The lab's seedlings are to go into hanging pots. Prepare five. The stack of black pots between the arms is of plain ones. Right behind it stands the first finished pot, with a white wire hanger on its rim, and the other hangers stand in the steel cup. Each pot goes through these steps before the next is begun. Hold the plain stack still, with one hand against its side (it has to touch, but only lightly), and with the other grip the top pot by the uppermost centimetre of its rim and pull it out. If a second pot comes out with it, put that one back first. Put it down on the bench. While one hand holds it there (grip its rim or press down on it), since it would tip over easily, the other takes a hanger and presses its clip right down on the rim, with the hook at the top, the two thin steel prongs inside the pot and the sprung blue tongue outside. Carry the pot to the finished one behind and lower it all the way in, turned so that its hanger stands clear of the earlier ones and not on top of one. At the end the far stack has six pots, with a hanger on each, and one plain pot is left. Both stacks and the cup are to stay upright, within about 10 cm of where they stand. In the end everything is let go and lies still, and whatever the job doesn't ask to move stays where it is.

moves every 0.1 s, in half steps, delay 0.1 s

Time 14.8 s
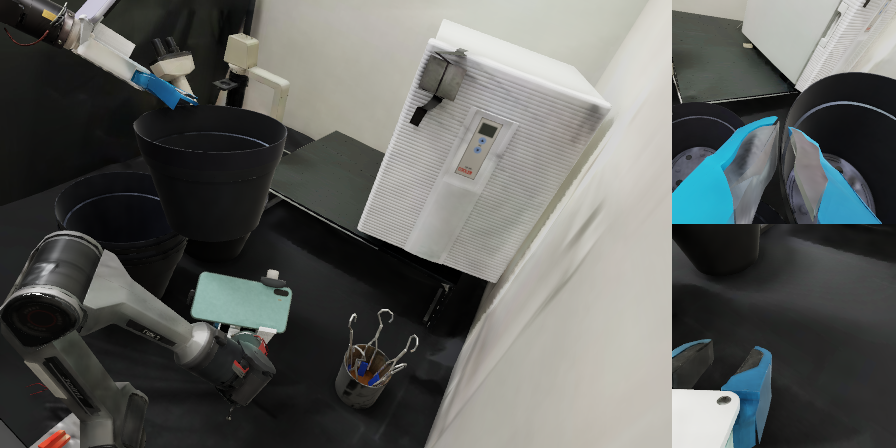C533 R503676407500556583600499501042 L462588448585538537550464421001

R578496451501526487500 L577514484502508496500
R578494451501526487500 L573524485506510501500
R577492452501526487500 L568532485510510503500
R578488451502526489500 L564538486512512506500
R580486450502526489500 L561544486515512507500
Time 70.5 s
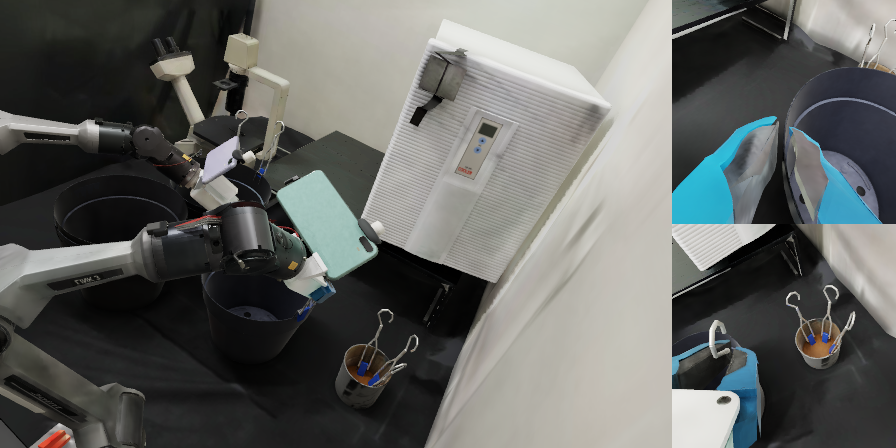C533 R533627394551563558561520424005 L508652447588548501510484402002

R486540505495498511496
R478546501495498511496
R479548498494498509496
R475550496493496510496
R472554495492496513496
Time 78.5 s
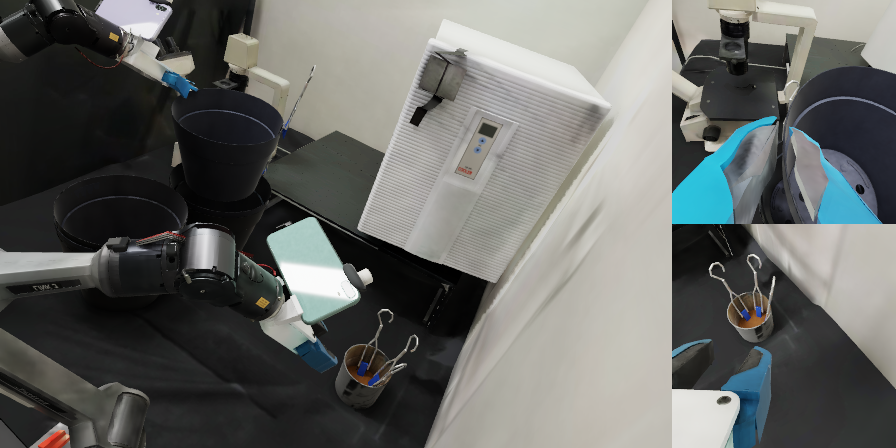C533 R536637369565568533544502410041 L449601496553544572584485447002

L486452515511496492499
L491452511510498490499
L496448508510500486499
L497450507510500486499
L499448506510500486499
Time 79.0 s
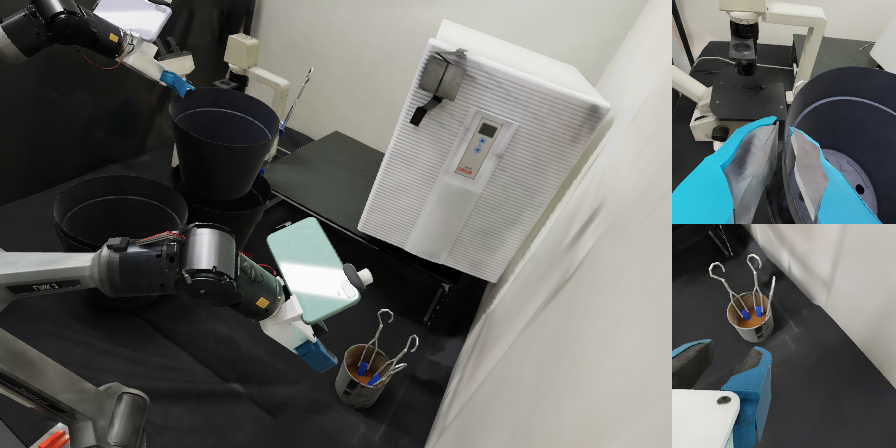C533 R536637369565568533544502410041 L447602497551545574585488449002

L501442504510502486499
L501438504511502485499
L500446503510502486499
L502464499506502491499
L502486499
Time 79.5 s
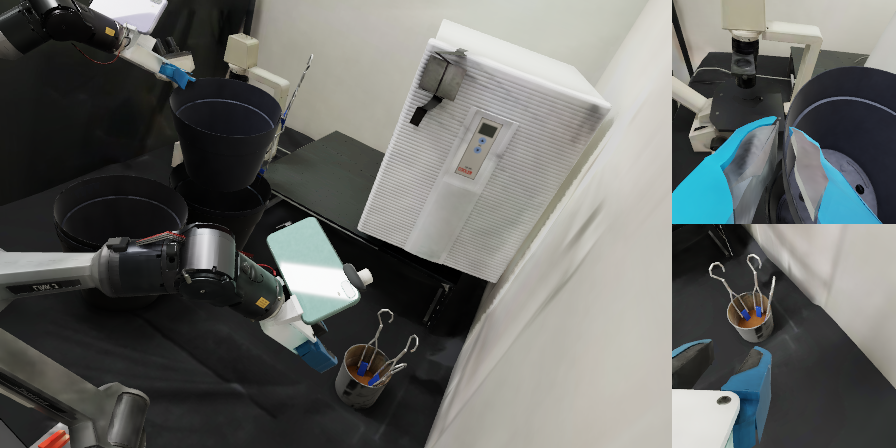C533 R536637369565568533544502410041 L447596498553539575584486448002

hold
L502506499
L502504499
L502504499
L502504499
L500506500
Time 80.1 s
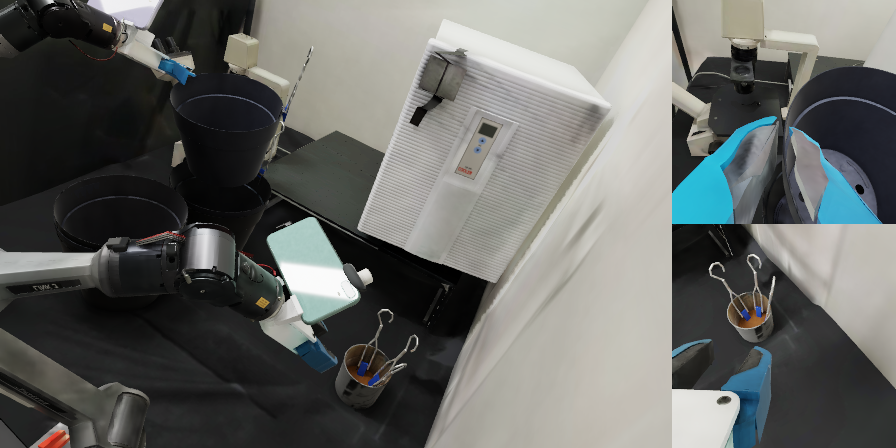C533 R536637369565568533544502410041 L447594498554538575584485448002

L500506500
L500506500
L500506500
L500504500
L501504502
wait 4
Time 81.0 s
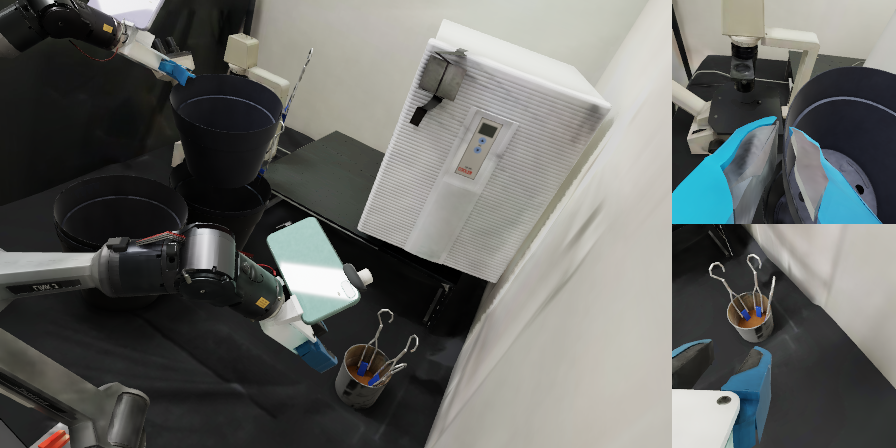C533 R536637369565568533544502410041 L447595498554538575584484448002

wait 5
L504520502496498501499
L508538504491496501499
L514560510488496504499
L520574518486496505499
L517580524487496507499
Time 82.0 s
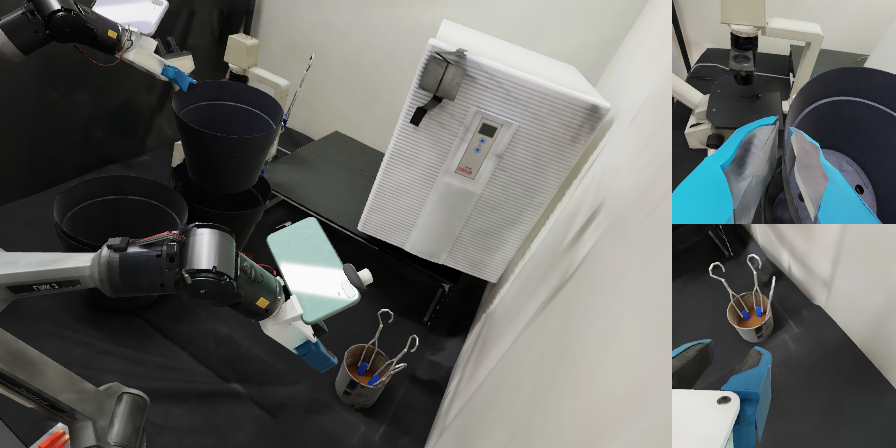C533 R536637369565568533544502410041 L448600499552542574585483450002

L516578526489494508499
L510578517493494505499
L509578509496496501499
L507578503
L503564498
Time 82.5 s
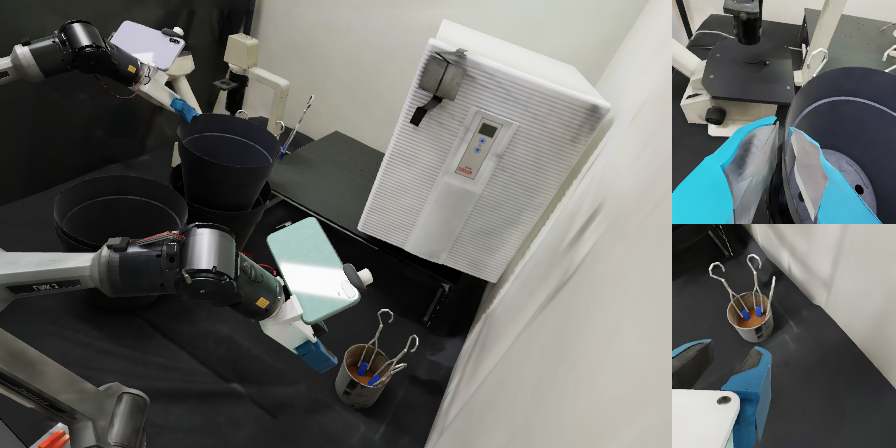C533 R536637369565568533544502410041 L450618502547551572587485454002

L500552497505498494499
L502546496505498494499
L504524495505498494499
L505522494505500494499
L507520493504502495499
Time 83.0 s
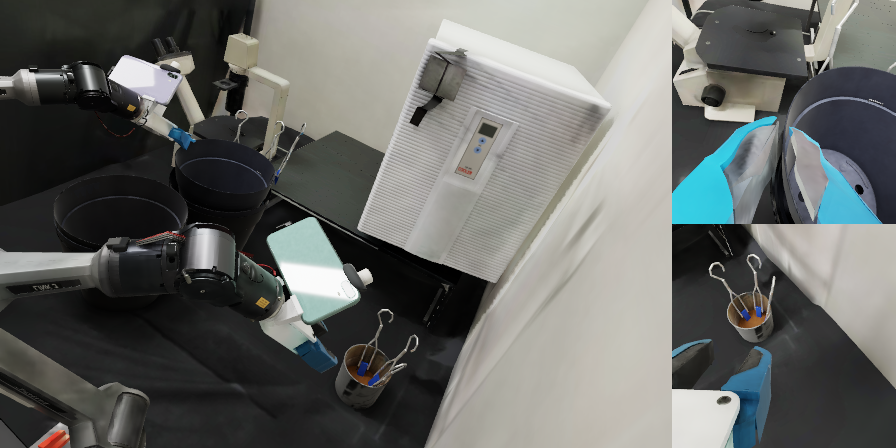C533 R536637369565568533544502410041 L450636502545552573588485456002

L505520494505502497499
L504516495
L501514494
L498512494
L498508494502500499499
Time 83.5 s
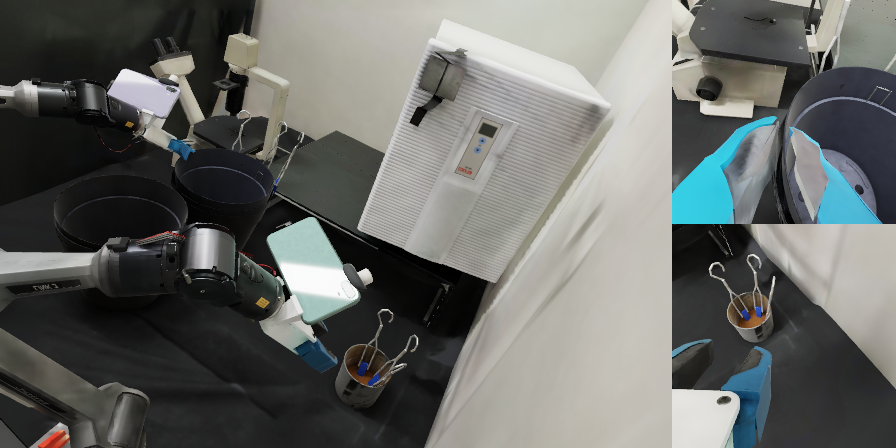C533 R536637369565568533544502410041 L450642502546550573588484456002

L498506494
L498506494
L498510494
L497512492501500502499
L498510494
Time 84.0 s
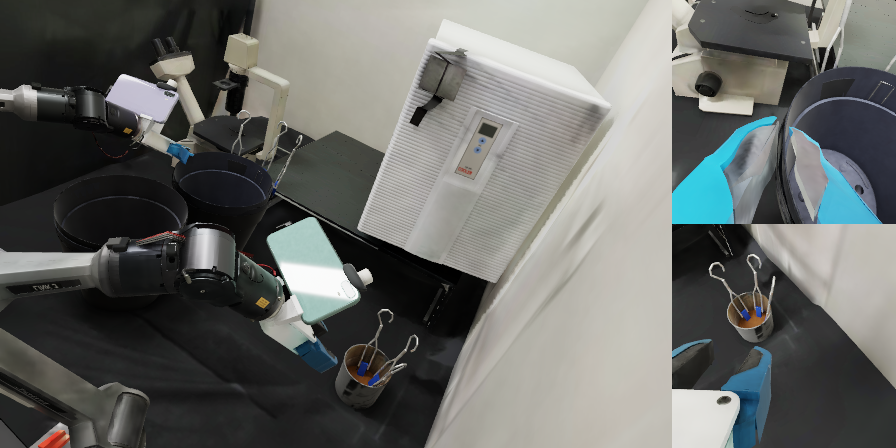C533 R536637369565568533544502410041 L450644501546550574588483456002

L498508494
L497508495
L497508495
L497508495
L498508494
L498508497
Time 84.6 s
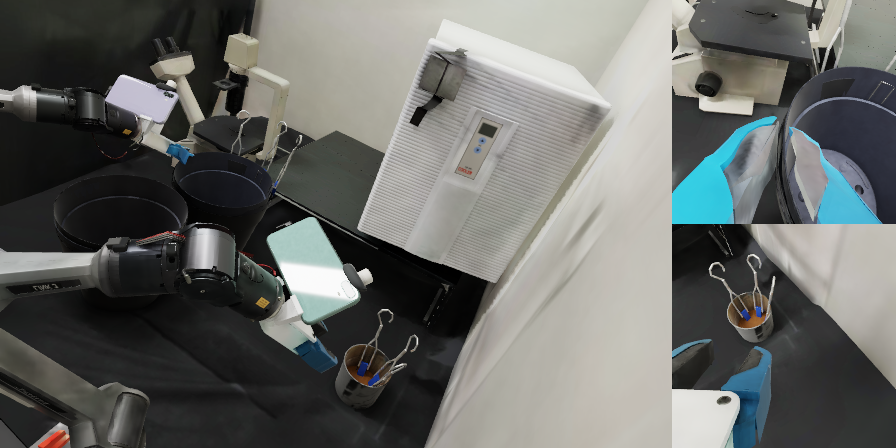C533 R536637369565568533544502410041 L450644501546550574588483456002

L498508497
L498506497
L499506498
L499506498
L499506498
L499506498
L499504498
L499504498
L499504498
L499504498
L499504498
L499504498
L499504498
L497504500
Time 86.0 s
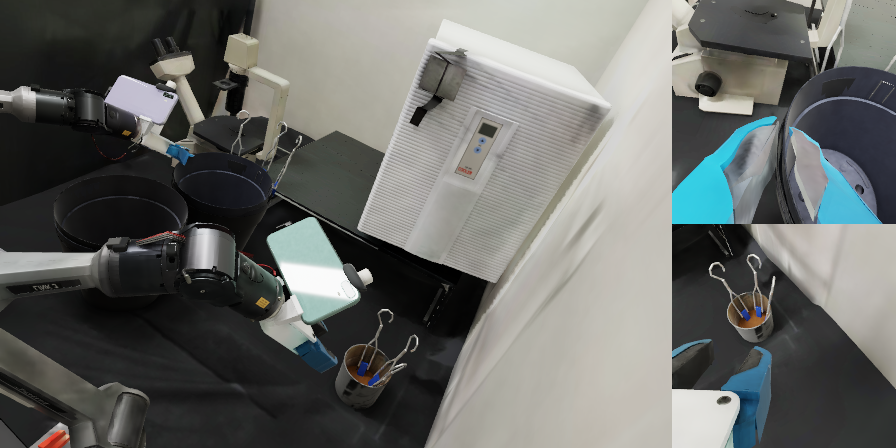C533 R536637369565568533544502410041 L450644501546549574588484456002

L497504500
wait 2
R484510516498490501500 L500502500498500501533
R469518532498478501500 L500502500498500501533
R452530549500468503500 L506480501499502496522
R440536560500460503500 L512456503501506492500
R432538563500458503500 L509438499503510490500
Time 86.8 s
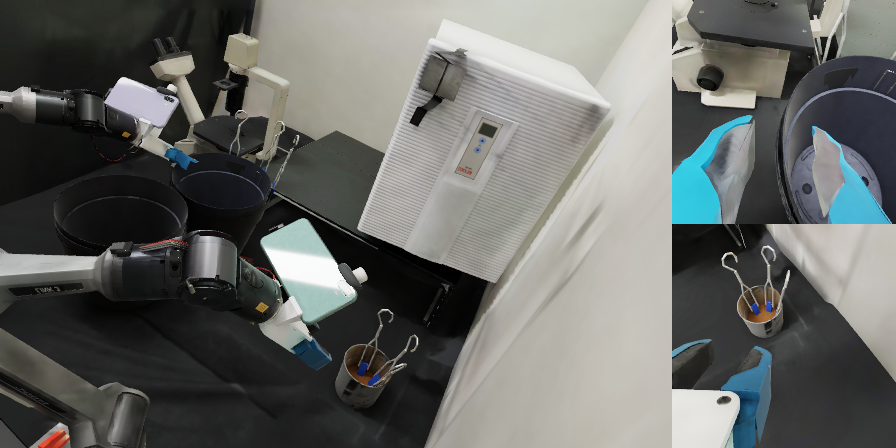C533 R534640372562569537550502414041 L449647500545552573588486455033

R431536565500456503500 L502424496503512488500
R429534563501456502500 L487420482505514487500
R428534564502456503500 L477418472504516485500
R428534564504456502500 L464432460505518487500
R428534564504454502500 L459448450502518489500
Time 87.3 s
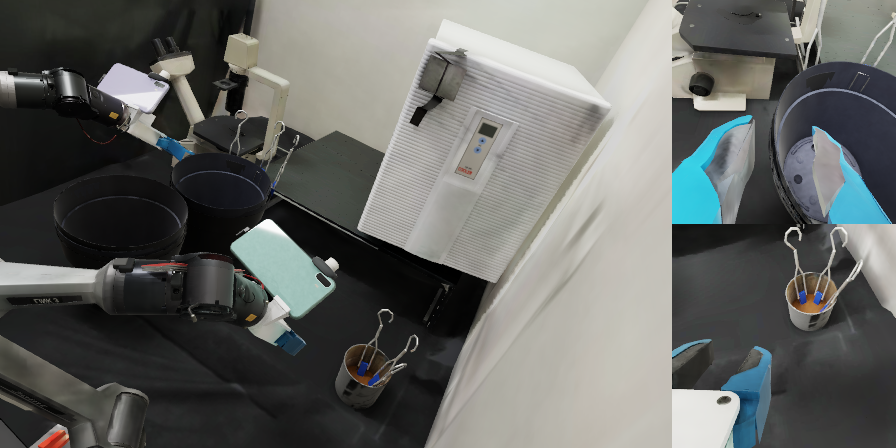C533 R521649384546571554574503433041 L447638495553551567583484447033

R427534562505454504500 L456462445503518490500
R425534561505454504500 L455466444503516490500
R424536559506454505500 L455470444503516490500
R424538559506452505500 L456470445502514489500
R423540558507452507500 L456474445502514489500
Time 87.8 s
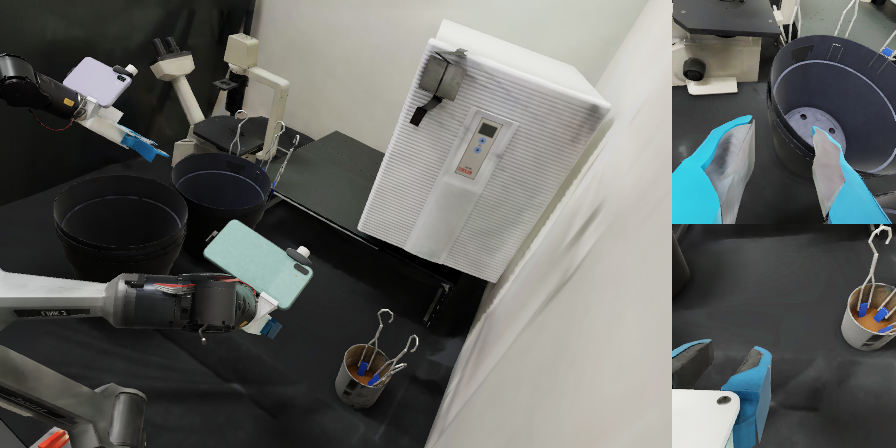C533 R509656396528569567590505458041 L437637481562552559575482436033

R422538556507452507500 L456476445505512489500
R421538554509452509500 L456478445505512489500
R422536553510452510500 L456480445505512489500
R423534550510452510500 L458482444506512488500
R423532548511452509500 L456486445507510490500
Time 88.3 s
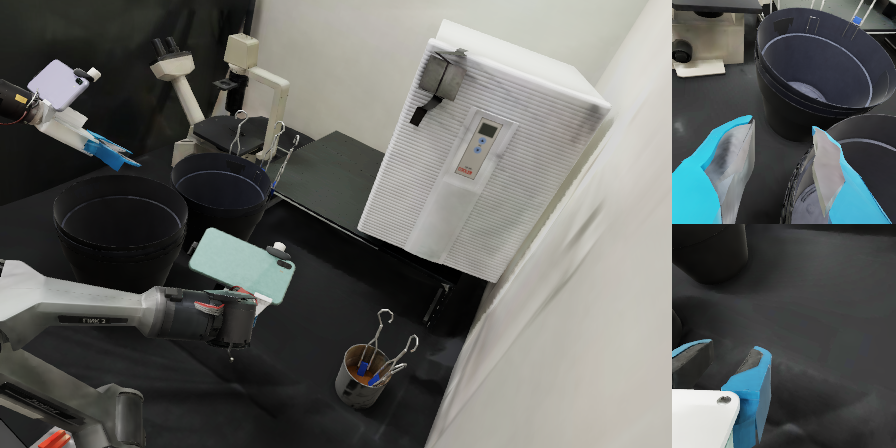C533 R497665406502567574599510488041 L427639467569551551567481428033

R425532546511454509500 L460488458507506490500
R424532545513454508500 L464486467506504491500
R423532543513454508500 L477482485504500492500
R424532542512456506500 L489478498504498492500
R445518530511470505500 L496476508503496493500
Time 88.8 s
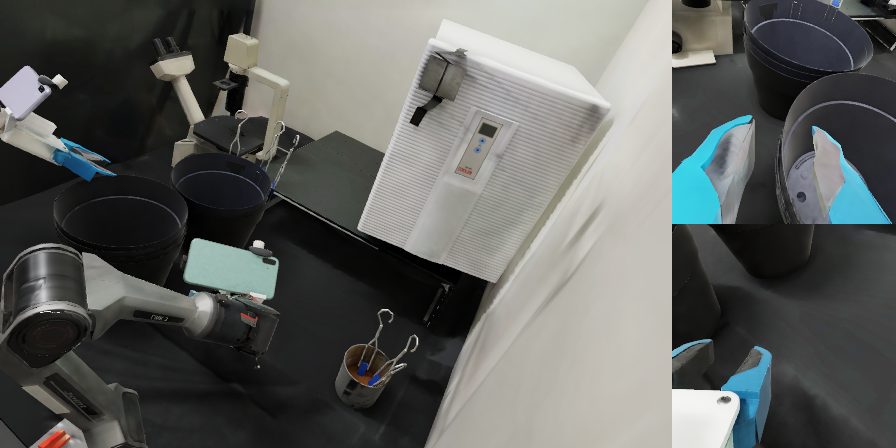C533 R483673414474562574597515521041 L420641458573549548562481424033

R450514526508474504500 L497476510503496493500
R453514524508476504500 L500474510504496492500
R451514525508476504500 L499474508504496492500
R459510522508478504500 L499476508503496493500
R466508517508482504500 L499482508501498494500
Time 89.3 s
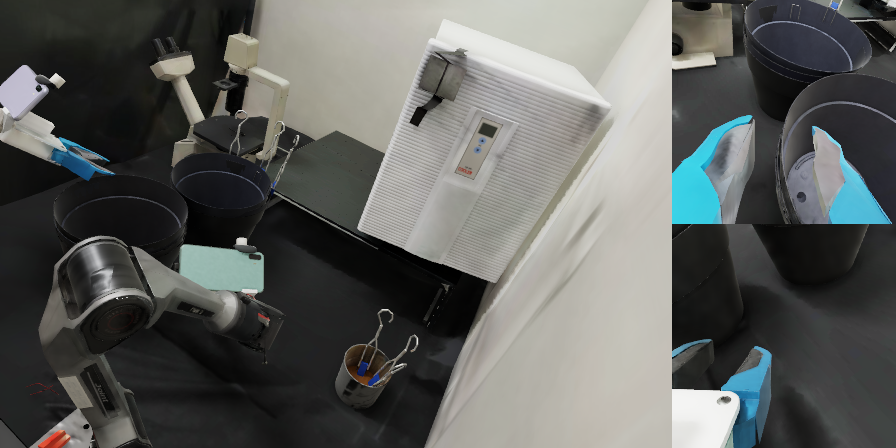C533 R475678419460558571591516539041 L419640458574548548562481424033

R470504514505486504500 L500486507
R474500511505488504500 L502488503
R475498510505488504500 L503492500
R478498511504490502500
R477498512504488502500
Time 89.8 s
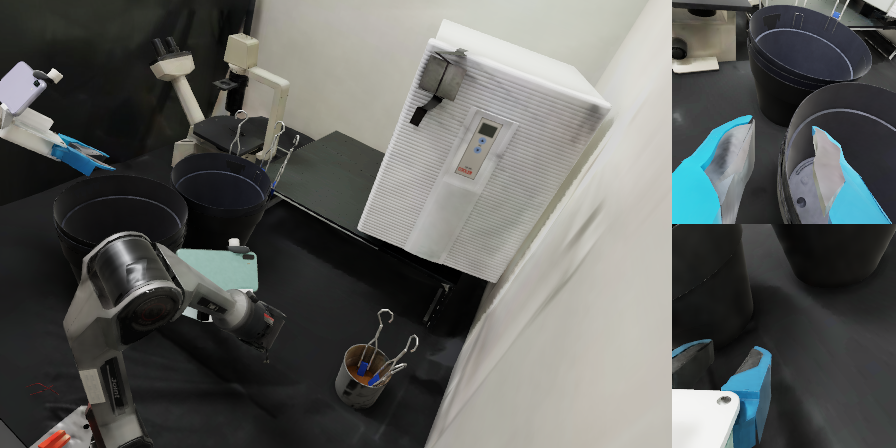C533 R471681421453556568587516546041 L419638459574546549563480425033

R478496511505490504500
R484494509505494504500
R487492507504496502500
R486490505
R488490504
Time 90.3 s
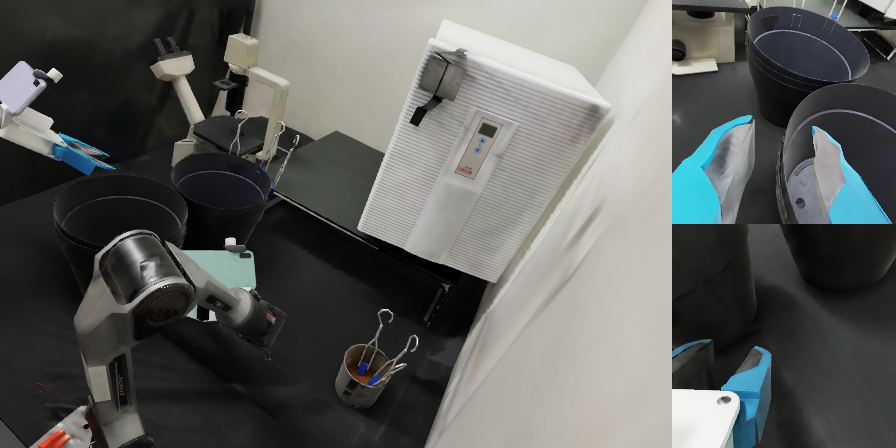C533 R469682422450556567585515550041 L419638459574546549562480424033

R490490503
R491490504
R491490504
R492492503
R494494502
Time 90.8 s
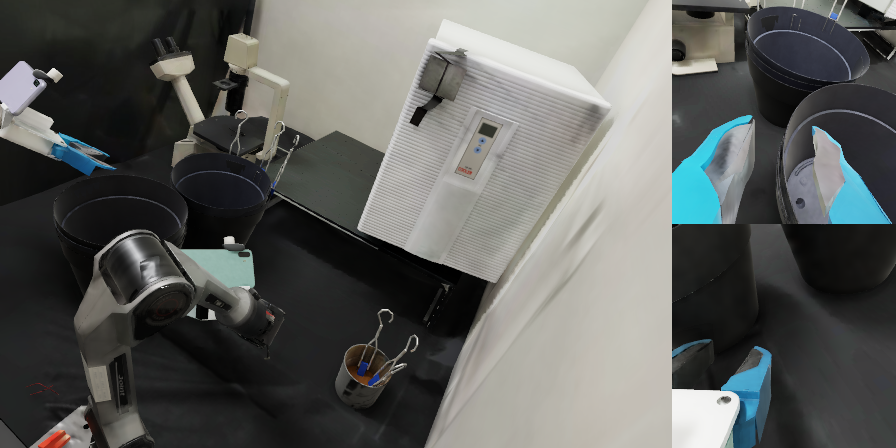C533 R468682422450555567585515551041 L419638459574546549562480424033

R494494499
R494496499
R497496500
hold
hold
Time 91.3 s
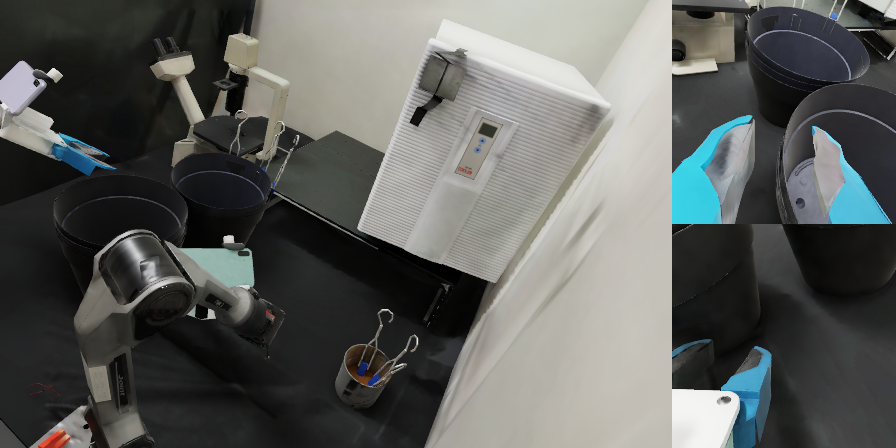C533 R468681422449555567584516552041 L419638459574546549562480424034

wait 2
R491500504 L500506500
R483500507 L500510500
R485500506 L500512500
R489504505 L500518500
R491508504 L498522501
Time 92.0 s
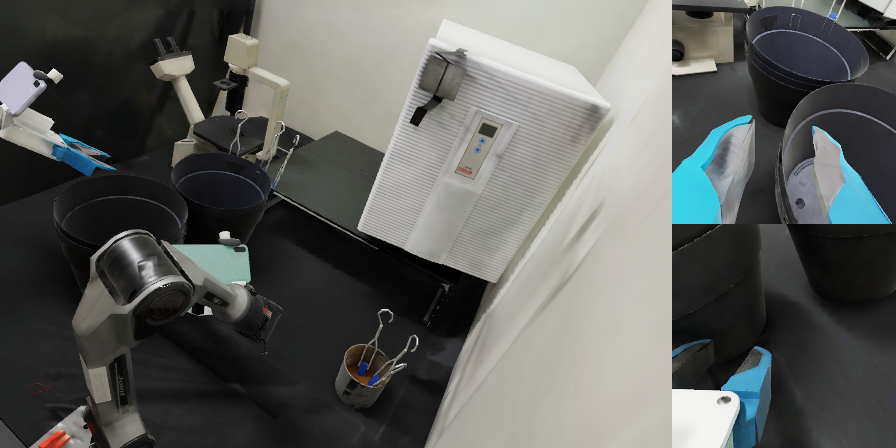C533 R465680423448553566583516553041 L420638459574546549562480424033

R491510504 L498524501
R491510504 L498522501
R492510503 L497518500
R494508502 L497512500
R497506500 L497506500
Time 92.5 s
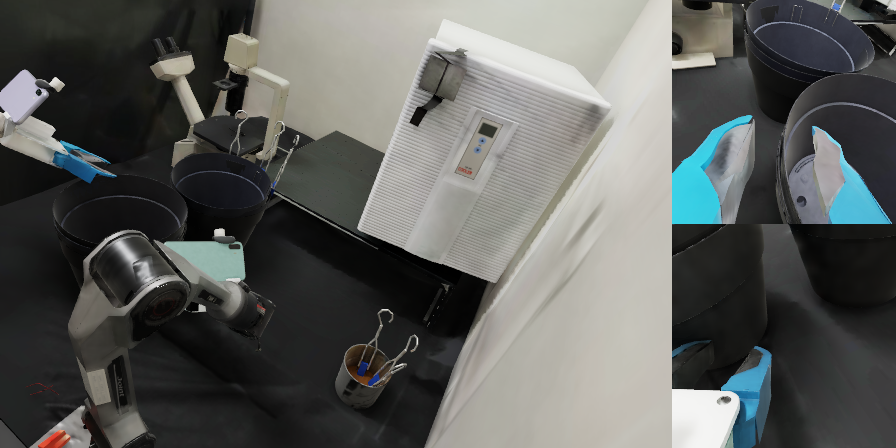C533 R463680425448554566584515553041 L420642459574546548562480424034

R499506498
R498506497
R498506497
R499506498
R499506498
R499504498
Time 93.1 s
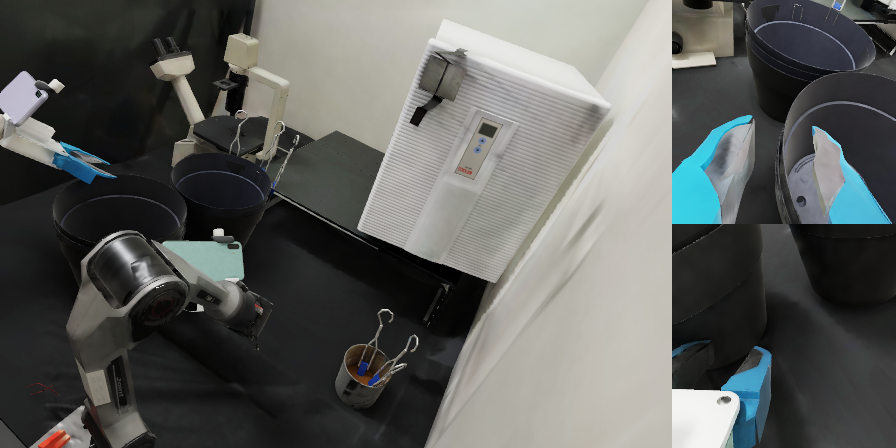C533 R462680425449554567584515552041 L420642459574546549562480424034

hold
hold
hold
hold
L498500501500498500467
L497500502500498500467
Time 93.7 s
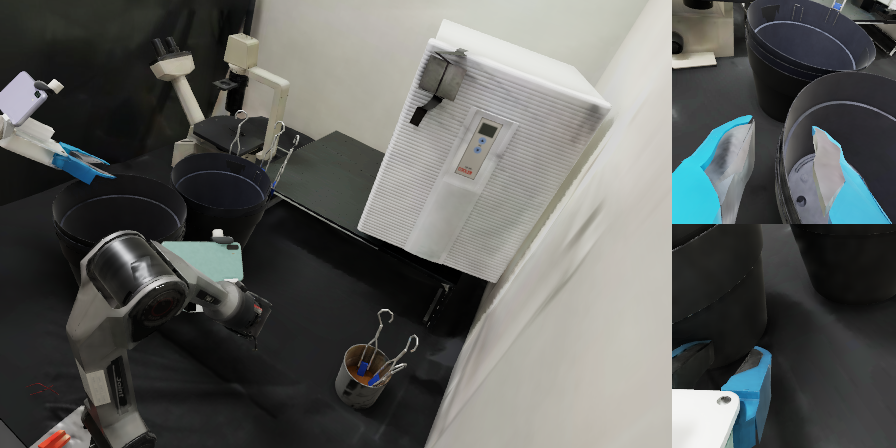C533 R462681425449555567584516552041 L419642459574546549562480424026

L497500502500498500481
hold
L500496500
R498500501 L502490499
L500474497
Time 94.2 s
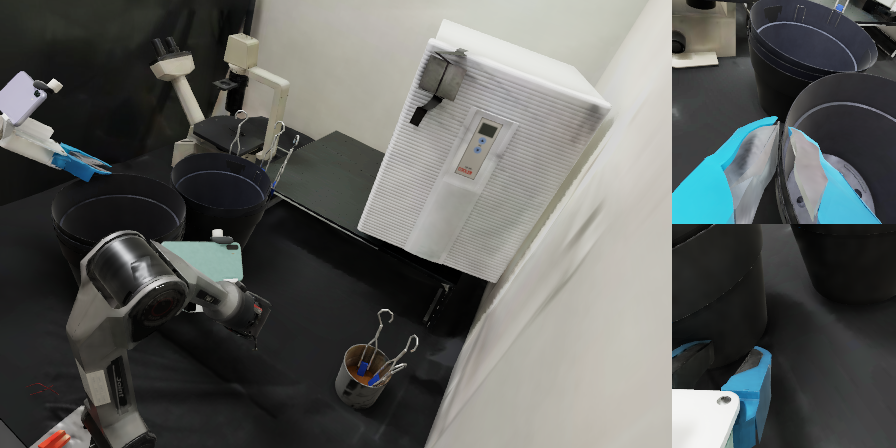C533 R462681425449555566584516552041 L419642459574546549563480425001

L502458496
R498500501 L504432495
L503416498
L504438499
R497500502 L504442499
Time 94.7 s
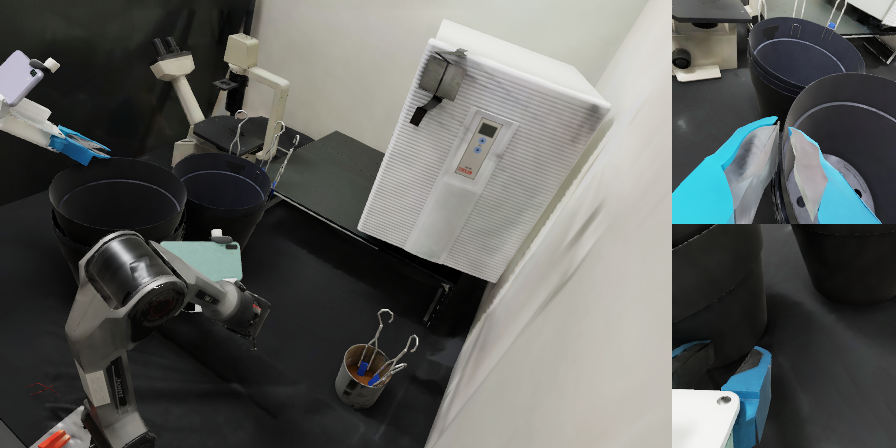C533 R462681425449555566584515552041 L419631459574545551563482424001

L503438498
L503426498
L503418498
L503422498
R497500500 L504434499
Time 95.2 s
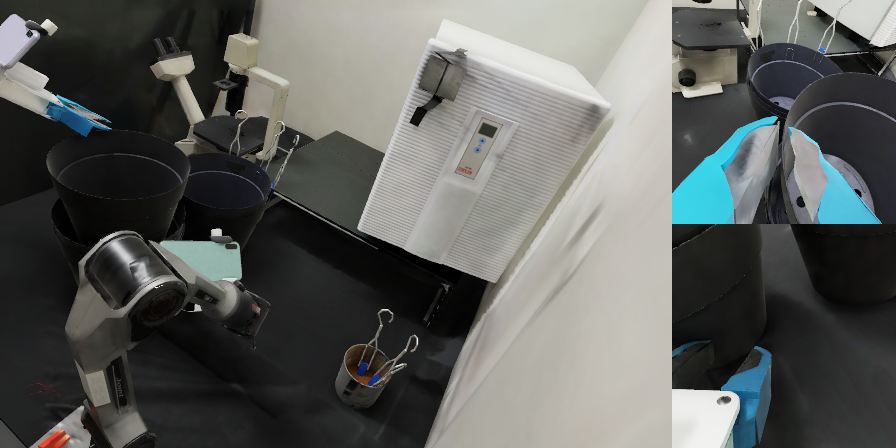C533 R462681425449555567584515551041 L419615459574545551563481424001

L504452499
L504464499
L504470499
L503474500
R498500501 L504478502
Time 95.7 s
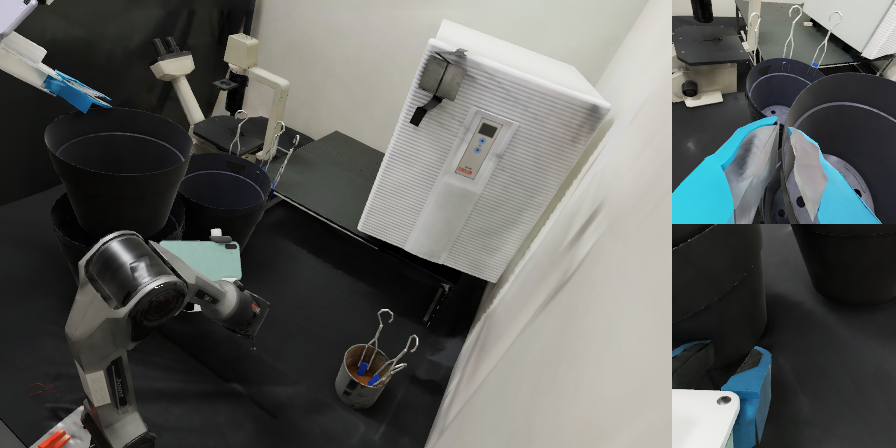C533 R461681425449555567584515551041 L419605458574545550563481425001

L506482501
L506484501
L506484501
L504484502
L504486502
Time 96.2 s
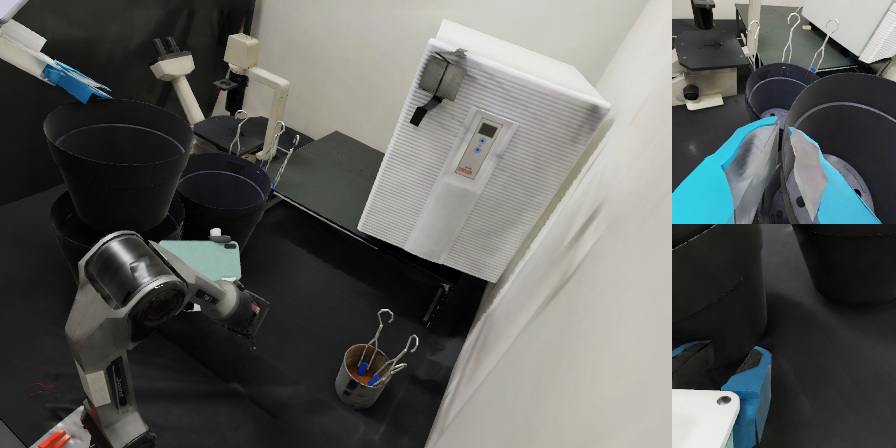C533 R461681425449555567584516552041 L419600458574545550563481425001

L506492501
L504498502
L506502501
L506502501
L507502503
L507502503
L506500501
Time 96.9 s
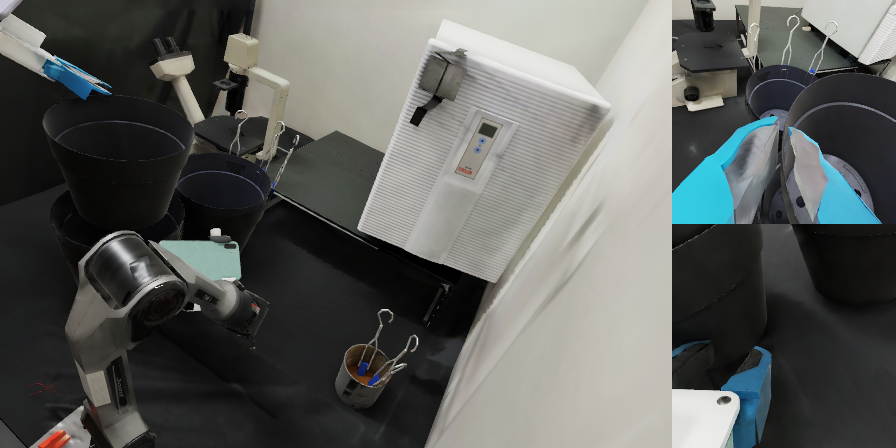C533 R461681425449555567584516552041 L419599459574546550563481425001

hold
hold
hold
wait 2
R515498490496506501500 L491490509495494493500
R530496481490512500500 L483478517491488487500
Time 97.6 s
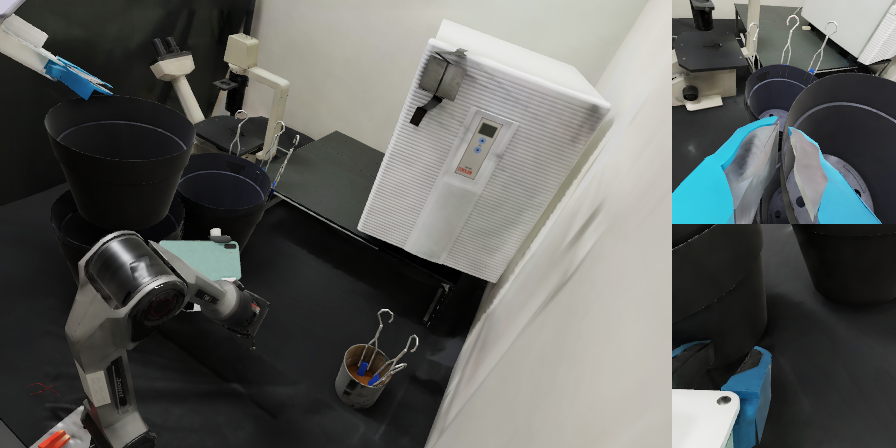C533 R461681425449555567584516551041 L419599459574546550563480425001

R555492473486520498500 L466470539491480484500
R573490472483526497500 L456466551494476485500
R559492480488518497500 L469476539496484491500
R563488482488520494500 L467484543498484494500
R570486482487524492500 L463488551499482496500
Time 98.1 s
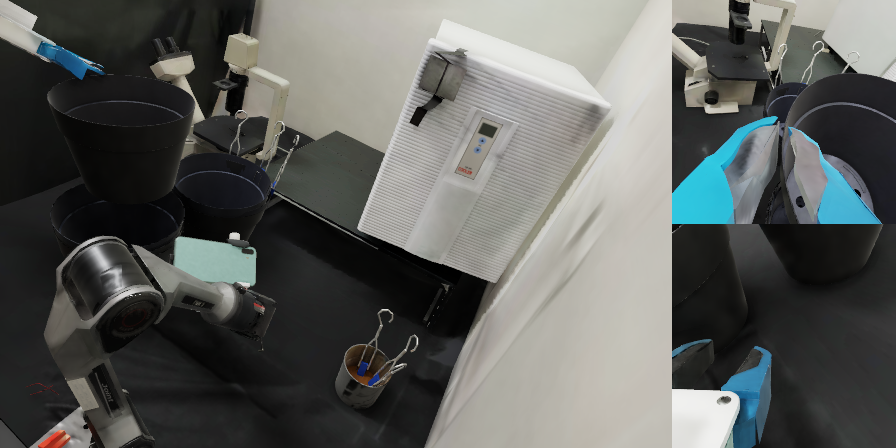C533 R471679422459560568591520537041 L412593467570542558571473435001

R558488485490520493500 L472494540499486496500
R567490487488522494500 L468494548500484497500
R580488485487528492500 L464492556502482496500
R596484483485534489500 L457492567504478495500
R600482482485536489500 L454490573504478495500
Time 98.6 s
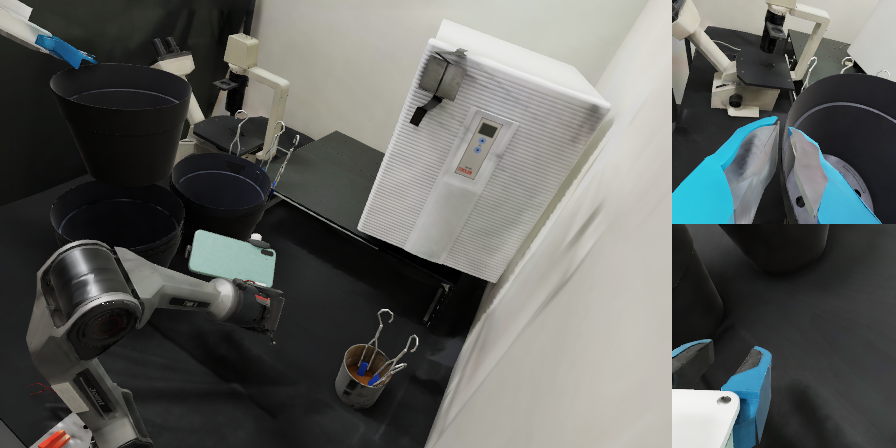C533 R482676419471566569596521520041 L404593477562542567578471445001

R602482481485538489500 L454496573504478495500
R602482481485538489500 L454502573502478496500
R602482481485538489500 L452508571504480495500
R604480480485536486500 L451514572502480496500
R605478479485538486500 L451528569502482499500
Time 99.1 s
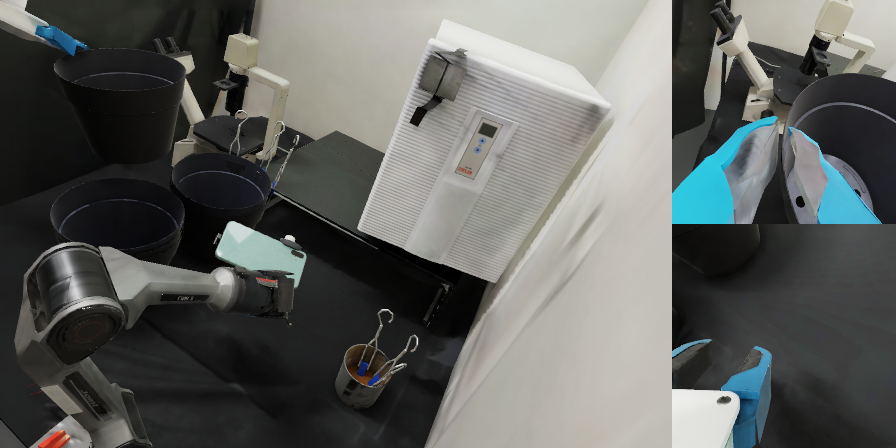C533 R499672417490574566598518495041 L394594492551539577586470459001

R605478479487538485500 L456536566503484500500
R605478479488538487500 L464550556502488503500
R605476479490536485500 L469560549502492506500
R602478478488536487500 L476568539500494507500
R604482477488536487500 L479570532501496509500
